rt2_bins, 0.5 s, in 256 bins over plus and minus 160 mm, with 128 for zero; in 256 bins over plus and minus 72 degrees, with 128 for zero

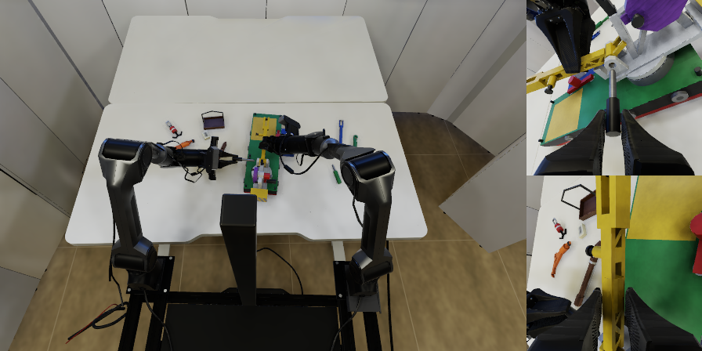R 416 -21 103, 38 69 -62, 16 -71 -69, 19. L 369 86 87, 28 -87 -40, -76 6 -65, 12. Camera -198 -17 968, 50 0 -87, 3 -100 2

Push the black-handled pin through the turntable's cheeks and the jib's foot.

0 128 128 128 128 128 128 239 128 128 128 128 128 128 255
